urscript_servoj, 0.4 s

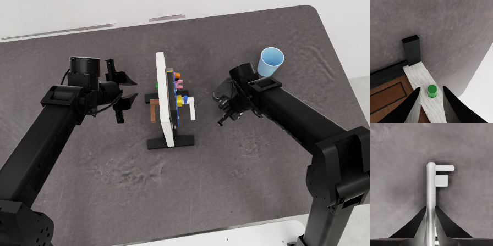R joints 12 122 88 -39 -3 -24, 451 -199 13, 26 11 -96, 58 -81 7, 9. L joints -16 121 101 -34 22 -103, 509 101 126, 43 -51 -74, 86 0 50, 26. Camera 149 -6 747, 35 -4 -94, -14 -99 -1
servoj([0.2113, 2.1270, 1.5286, -0.6791, -0.0501, -0.4236]) # right
rq_move(228) # right
servoj([-0.2746, 2.1168, 1.7701, -0.5863, 0.3900, -1.7985]) # left
rq_move(180) # left

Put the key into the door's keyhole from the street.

servoj([0.2109, 2.0321, 1.4957, -0.8044, -0.1845, -0.6424]) # right
rq_move(255) # right
servoj([-0.3108, 1.9874, 1.6130, -0.5262, 0.3433, -1.3538]) # left
rq_move(181) # left
